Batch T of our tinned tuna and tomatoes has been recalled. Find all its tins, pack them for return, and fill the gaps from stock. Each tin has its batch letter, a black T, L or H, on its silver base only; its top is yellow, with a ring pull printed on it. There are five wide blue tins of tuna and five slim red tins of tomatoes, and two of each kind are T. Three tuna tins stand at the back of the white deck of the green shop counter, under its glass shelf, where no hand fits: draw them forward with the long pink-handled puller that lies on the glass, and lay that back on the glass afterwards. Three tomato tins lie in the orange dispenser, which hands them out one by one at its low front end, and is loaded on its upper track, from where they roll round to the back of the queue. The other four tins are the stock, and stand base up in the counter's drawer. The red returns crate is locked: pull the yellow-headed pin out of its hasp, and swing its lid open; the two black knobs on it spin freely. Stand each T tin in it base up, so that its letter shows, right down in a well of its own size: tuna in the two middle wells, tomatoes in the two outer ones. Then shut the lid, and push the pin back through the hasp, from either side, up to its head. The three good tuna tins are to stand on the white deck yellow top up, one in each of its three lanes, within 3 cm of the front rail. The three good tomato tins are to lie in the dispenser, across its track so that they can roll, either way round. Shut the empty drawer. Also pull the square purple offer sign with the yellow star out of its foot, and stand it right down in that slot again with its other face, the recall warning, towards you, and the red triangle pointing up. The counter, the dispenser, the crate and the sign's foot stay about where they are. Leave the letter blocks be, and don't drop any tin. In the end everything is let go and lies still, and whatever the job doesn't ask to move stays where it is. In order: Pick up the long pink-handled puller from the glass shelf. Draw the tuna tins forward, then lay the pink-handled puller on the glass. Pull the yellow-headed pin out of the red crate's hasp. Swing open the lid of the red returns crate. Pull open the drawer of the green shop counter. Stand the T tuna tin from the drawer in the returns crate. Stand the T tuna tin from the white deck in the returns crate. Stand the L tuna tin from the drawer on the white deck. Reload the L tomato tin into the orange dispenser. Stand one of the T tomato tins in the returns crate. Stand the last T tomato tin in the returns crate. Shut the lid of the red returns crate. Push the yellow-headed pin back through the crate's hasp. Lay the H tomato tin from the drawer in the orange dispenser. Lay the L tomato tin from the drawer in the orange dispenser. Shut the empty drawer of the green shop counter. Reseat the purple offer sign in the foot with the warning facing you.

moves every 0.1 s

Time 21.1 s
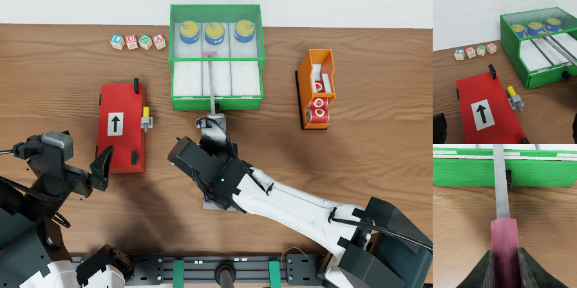C572 R503667304501568573599491507019 L441633292530534589595499468094

R517493466504506501490
R519491471504507500490
R513501482502505500490
R505513491499504501490
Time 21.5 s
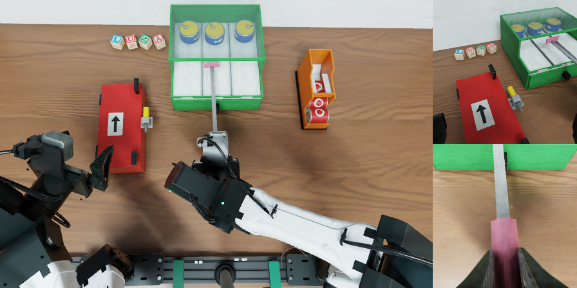C572 R504666296502568573599492506019 L441633292530534589595499468094

R505500517500503502490
R506485538502503503490
R531484541502503500490
R554488536501502497490
